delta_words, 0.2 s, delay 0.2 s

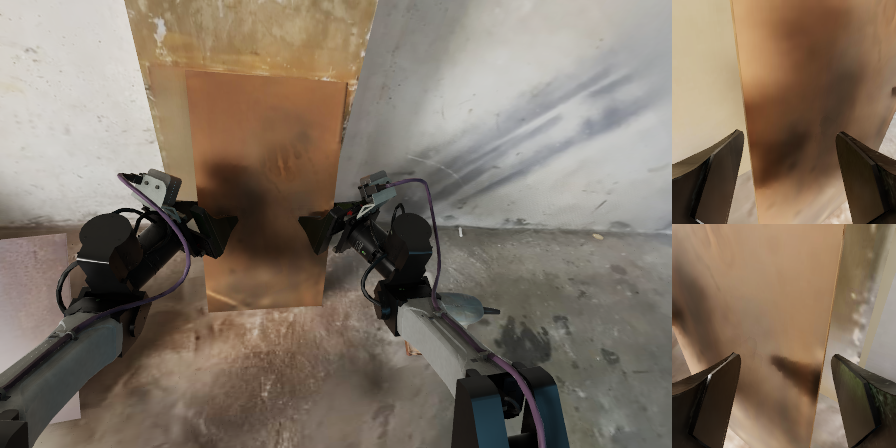R 51 540 454, -68 -1 74, 72 19 67, 75. L -137 535 429, 47 -2 88, 87 -19 -46, 74. Camera 784, 12 78 62, 99 -15 0

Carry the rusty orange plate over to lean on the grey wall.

R left 8 up 17 away 13 tipaway 2 close 41 L right 2 up 10 away 17 tipaway 2 ccw 1 close 44
